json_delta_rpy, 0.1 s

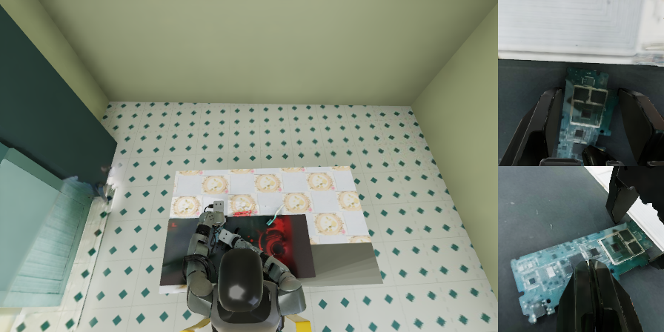R 282 122 14, 52 68 -51, 84 -51 18, 0. L 338 130 14, 22 1 -97, 5 -100 0, 45. Camera 3 -8 1156, 50 0 -87, 0 -100 0

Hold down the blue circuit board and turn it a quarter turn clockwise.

{"right": {"position": {"x": -0.7, "y": 0.1, "z": -0.3}, "rotation": {"roll": -0.1, "pitch": -0.1, "yaw": -0.3}}, "left": {"position": {"x": -0.1, "y": -5.0, "z": -0.8}, "rotation": {"roll": -0.1, "pitch": 0.1, "yaw": -2.0}, "grip": 0.73}}
